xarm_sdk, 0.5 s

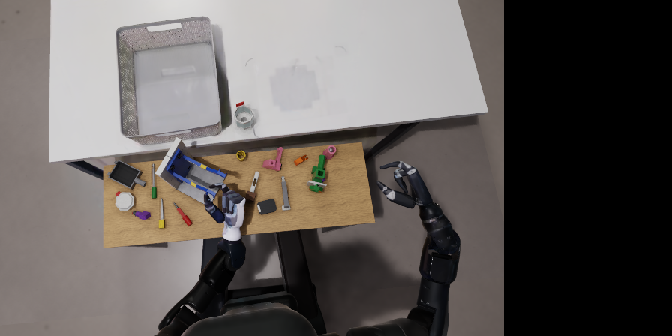R 335 -361 184, 28 91 31, 86 -38 35, 31, tips -55 88 160, -59 138 172, -48 91 112, -66 101 104, -85 106 97. L 385 73 84, 46 57 68, 78 -62 -1, 18, tips -5 98 162, -6 144 169, 13 109 112, 26 107 111, 47 108 113. Camera 208 -24 1061, 22 -3 -97, -16 -99 -1
right.set_servo_cartesian([335.0, -361.4, 184.2, 48.4, -62.3, -159.2])
right.set_gripper_position(280)
right.move_thumb(-54.7, 87.9, 160.3)
right.move_index(-59.0, 138.4, 172.3)
right.move_middle(-48.0, 90.7, 112.0)
right.move_ring(-65.8, 100.6, 103.9)
right.move_little(-84.5, 105.7, 96.6)
left.set_servo_cartesian([385.0, 73.3, 84.5, -0.7, -46.8, -128.1])
left.set_gripper_position(162)
left.move_thumb(-4.6, 98.0, 161.8)
left.move_index(-5.7, 144.0, 168.7)
left.move_middle(12.7, 109.2, 112.4)
left.move_ring(26.4, 106.5, 111.1)
left.move_little(46.8, 108.4, 113.3)

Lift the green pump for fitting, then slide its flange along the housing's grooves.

right.set_gripper_position(316)
right.move_thumb(-54.7, 88.3, 160.2)
right.move_index(-59.0, 137.8, 172.1)
right.move_middle(-48.0, 90.7, 111.9)
left.set_servo_cartesian([376.1, 63.9, 82.9, -1.1, -46.8, -127.8])
left.set_gripper_position(226)
left.move_thumb(-4.6, 98.2, 161.8)
left.move_index(-5.7, 143.6, 168.6)
